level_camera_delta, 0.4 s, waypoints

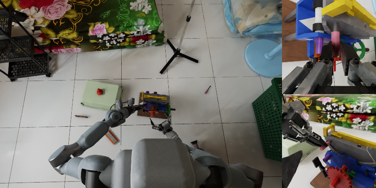R 104 1232 279, -48 25 84, 86 -6 51, 100. L 30 1301 360, 67 61 43, 69 -72 -8, 12. Camera 1515, 0 95 32, 100 0 0

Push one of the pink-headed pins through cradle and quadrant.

R500500500500500500501 L500500507500500499488
